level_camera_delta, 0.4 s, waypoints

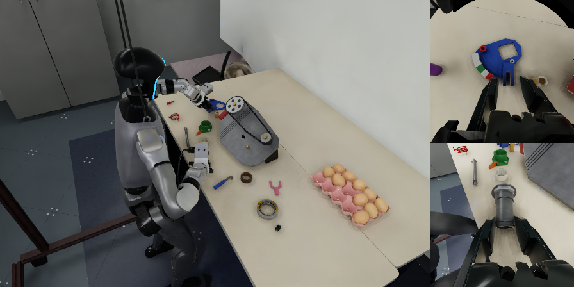R -51 840 812, 3 52 85, 100 1 -4, 30. L -30 833 1178, 52 75 42, 64 -1 -77, 36. Camera 863, 0 67 74, 100 0 0

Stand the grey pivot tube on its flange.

R500491500499499501470 L503491506502499497499
